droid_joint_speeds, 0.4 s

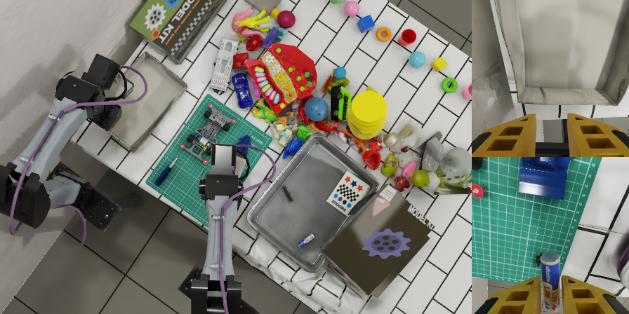R joints 34 95 66 -62 0 18, 233 -68 85, -1 0 -100, 28 -96 -1, 12. L joints 13 80 58 -68 -1 12, 216 283 113, 0 1 -100, 2 -100 -1, 20. Camera 213 -105 1422, 8 5 -100, 60 -80 1

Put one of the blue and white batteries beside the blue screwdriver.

[0.44, 0.24, 0.12, 0.11, 0.00, 0.66, 1.00, 0.00, 0.00, 0.00, 0.00, 0.00, 0.00, 0.79]
